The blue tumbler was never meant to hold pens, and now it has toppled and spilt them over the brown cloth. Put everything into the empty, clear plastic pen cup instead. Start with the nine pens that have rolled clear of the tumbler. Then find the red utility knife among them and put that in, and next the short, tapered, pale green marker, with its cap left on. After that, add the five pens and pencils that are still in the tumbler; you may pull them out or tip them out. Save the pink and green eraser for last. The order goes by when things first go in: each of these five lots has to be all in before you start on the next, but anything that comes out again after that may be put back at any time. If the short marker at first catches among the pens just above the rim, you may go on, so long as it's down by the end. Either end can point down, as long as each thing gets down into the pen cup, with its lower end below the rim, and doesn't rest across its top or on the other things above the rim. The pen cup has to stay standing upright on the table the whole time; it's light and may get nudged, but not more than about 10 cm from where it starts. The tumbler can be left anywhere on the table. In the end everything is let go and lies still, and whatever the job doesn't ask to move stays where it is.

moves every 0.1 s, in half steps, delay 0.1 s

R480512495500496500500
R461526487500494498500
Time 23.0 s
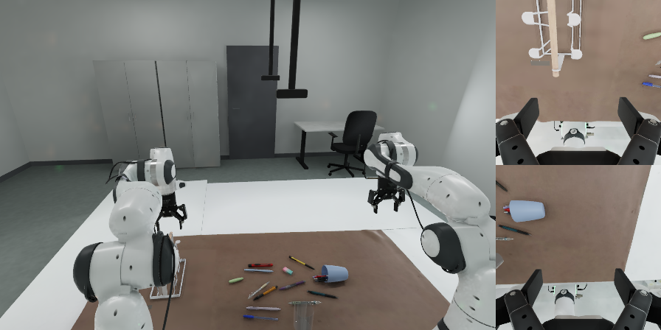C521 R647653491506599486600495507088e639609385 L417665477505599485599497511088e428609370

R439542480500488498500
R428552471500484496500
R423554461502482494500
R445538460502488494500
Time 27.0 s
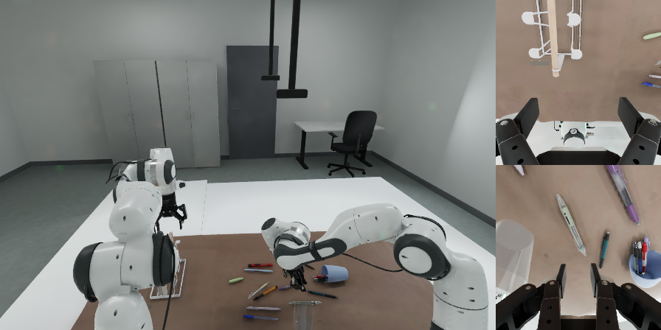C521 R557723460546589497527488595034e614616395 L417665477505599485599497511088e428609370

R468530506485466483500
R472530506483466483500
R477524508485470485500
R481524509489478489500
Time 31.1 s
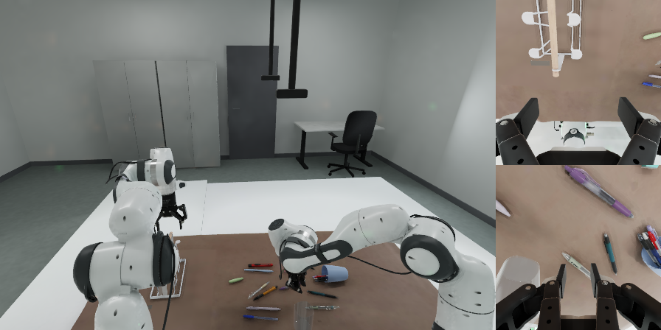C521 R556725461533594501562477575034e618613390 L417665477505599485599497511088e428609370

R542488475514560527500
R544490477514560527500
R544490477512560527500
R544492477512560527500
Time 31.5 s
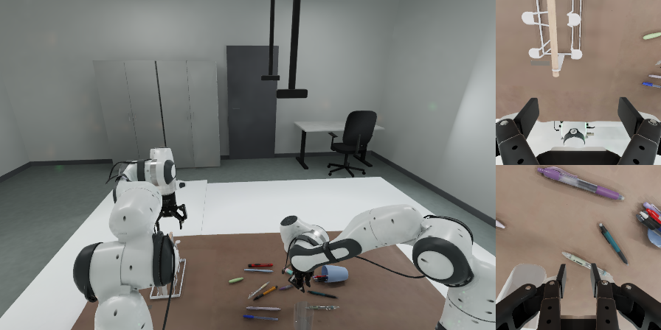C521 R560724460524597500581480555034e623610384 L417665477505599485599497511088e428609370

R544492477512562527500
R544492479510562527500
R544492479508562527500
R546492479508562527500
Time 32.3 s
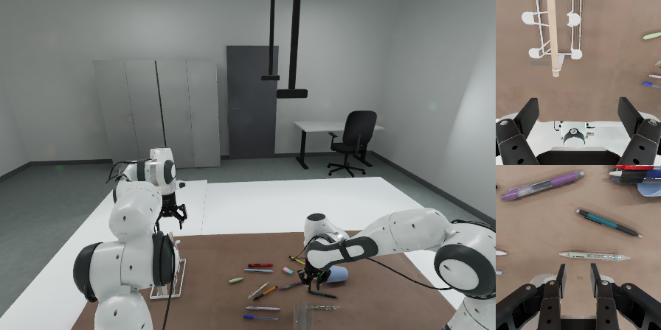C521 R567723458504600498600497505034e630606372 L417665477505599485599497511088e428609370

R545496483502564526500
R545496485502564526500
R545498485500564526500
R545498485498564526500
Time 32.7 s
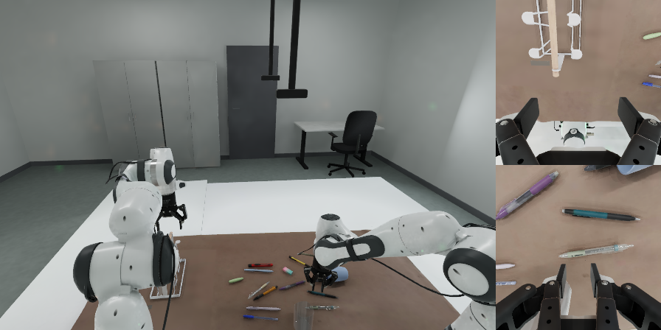C521 R571724457493600498598507479034e633606368 L417665477505599485599497511088e428609370

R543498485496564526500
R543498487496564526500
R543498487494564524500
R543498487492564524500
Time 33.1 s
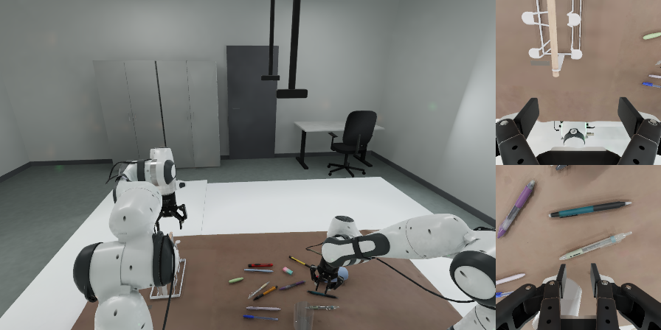C521 R575724456482598497588515454034e635606364 L417665477505599485599497511088e428609370

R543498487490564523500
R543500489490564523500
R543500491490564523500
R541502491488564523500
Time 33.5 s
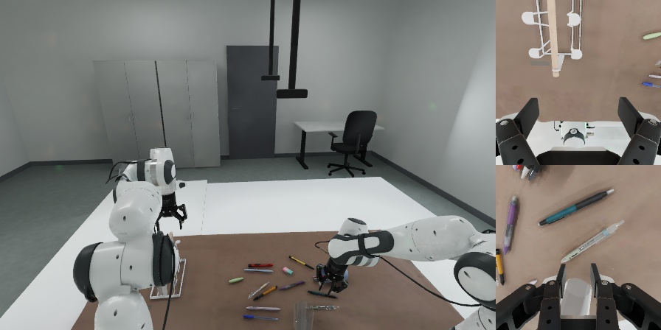C521 R578725456472596496572518433034e637606362 L417665477505599485599497511088e428609370

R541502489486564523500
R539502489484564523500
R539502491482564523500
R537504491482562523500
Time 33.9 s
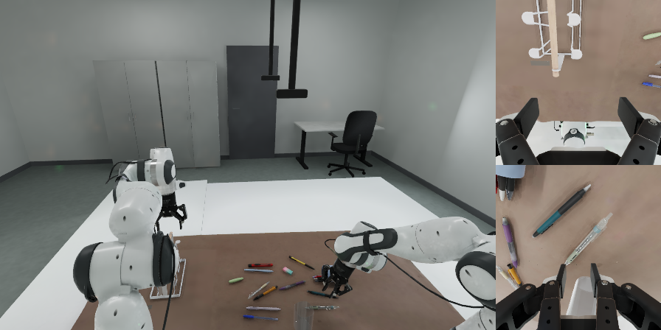C521 R581727455461592496550517415034e638606361 L417665477505599485599497511088e428609370

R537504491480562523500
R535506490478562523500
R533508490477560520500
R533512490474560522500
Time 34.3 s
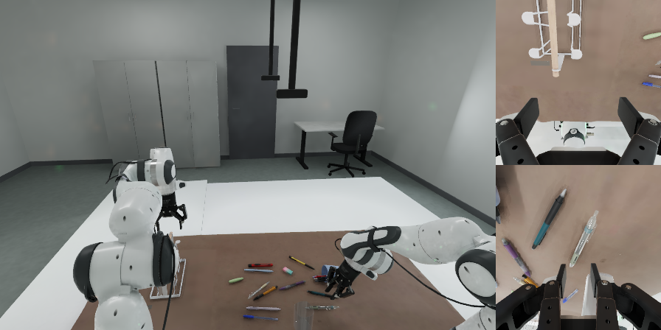C521 R583728455452588496527511404034e639606362 L417665477505599485599497511088e428609370

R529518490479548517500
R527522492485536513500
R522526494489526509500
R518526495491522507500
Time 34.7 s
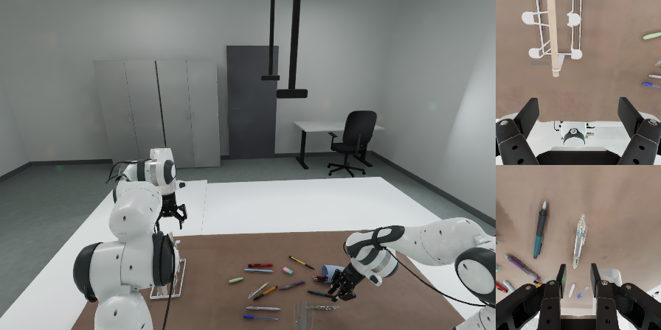C521 R585730454446584497510503401034e640606362 L417665477505599485599497511088e428609370

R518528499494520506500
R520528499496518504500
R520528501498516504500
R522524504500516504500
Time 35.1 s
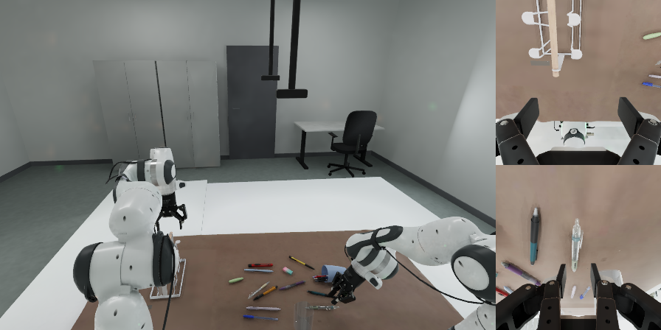C521 R585733453444583496506500400034e639605364 L417665477505599485599497511088e428609370

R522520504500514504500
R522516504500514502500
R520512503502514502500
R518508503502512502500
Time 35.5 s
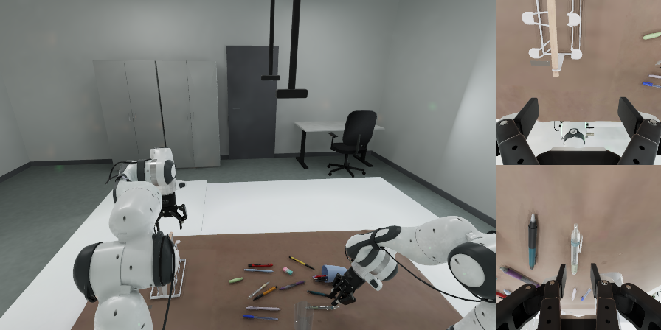C521 R586735453444583496505499400034e639606366 L417665477505599485599497511088e428609370

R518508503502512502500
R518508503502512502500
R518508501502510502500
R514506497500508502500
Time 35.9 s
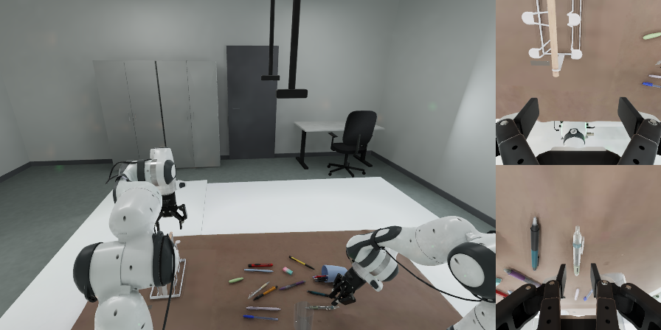C521 R586735454443582498502499400034e639606366 L417665477505599485599497511088e428609370

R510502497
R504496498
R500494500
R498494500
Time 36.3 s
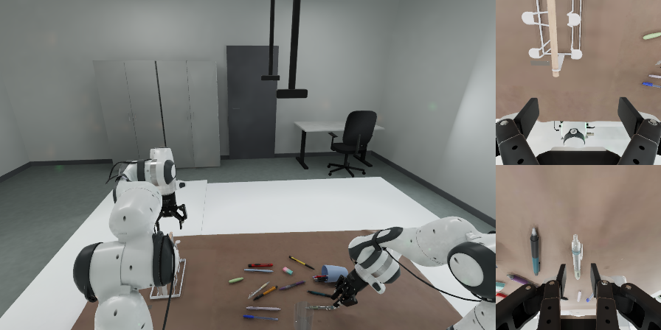C521 R588737454443582500499499400034e639606366 L417665477505599485599497511088e428609370

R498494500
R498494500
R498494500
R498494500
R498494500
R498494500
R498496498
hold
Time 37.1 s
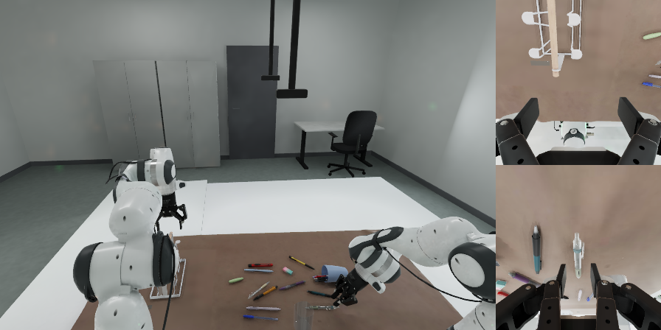C521 R588736454443582500499500400034e639606366 L417665477505599485599497511088e428609370

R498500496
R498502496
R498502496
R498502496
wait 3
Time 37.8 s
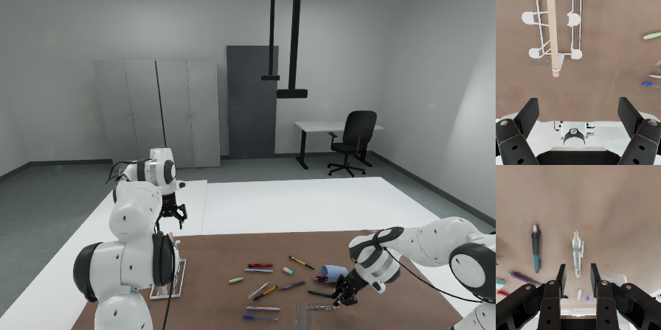C521 R588736454442582500499499400034e639606365 L417665477505599485599497511088e428609370

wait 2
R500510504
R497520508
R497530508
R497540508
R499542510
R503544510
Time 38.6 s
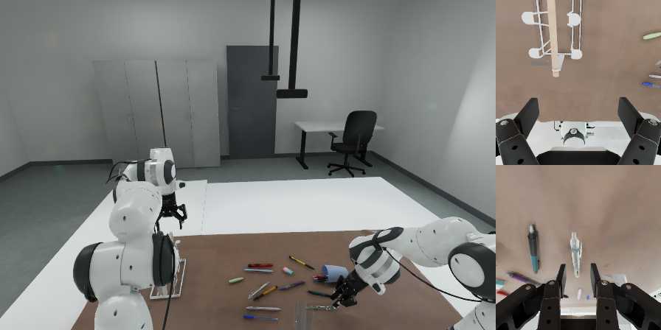C521 R587737453441581500499499400034e639606366 L417665477505599485599497511088e428609370

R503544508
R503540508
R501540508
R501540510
